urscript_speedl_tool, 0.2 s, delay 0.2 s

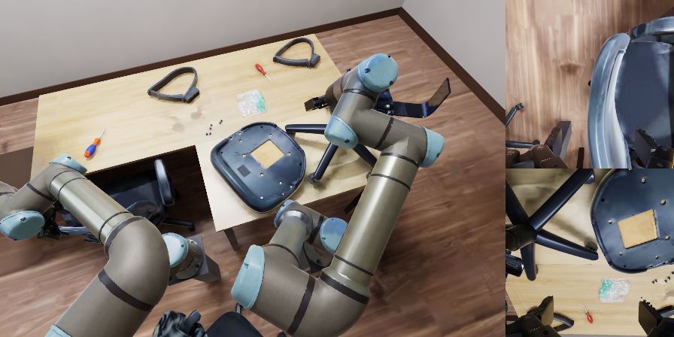R 212 642 563, -13 86 49, -96 1 -28, 87. L -667 851 230, 1 100 0, -26 0 97, 76. Camera 1083, -2 89 46, 100 2 0

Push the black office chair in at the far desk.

speedl(in_tool([0.000, 0.000, 0.000, 0.00, 0.00, 0.00]), a=5) # right
rq_move(0) # right
speedl(in_tool([-0.001, -0.001, -0.009, 0.00, 0.00, 0.00]), a=5) # left
rq_move(34) # left
